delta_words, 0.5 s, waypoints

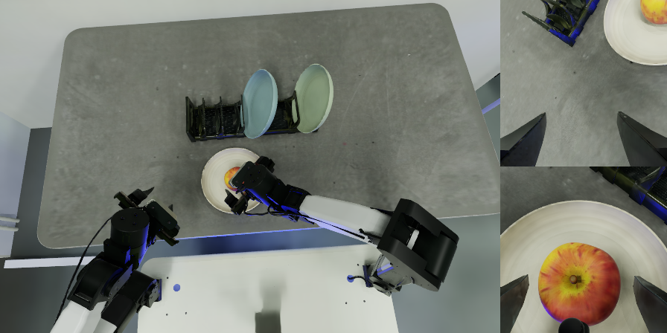R -42 798 209, -55 72 43, 62 0 78, 88. L -226 695 132, 8 69 72, 60 54 -58, 60. Camera 853, -1 96 30, 100 1 0

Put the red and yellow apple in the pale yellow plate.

R right 27 up 82 near 21 tipaway 0 open 1 L right 0 open 1
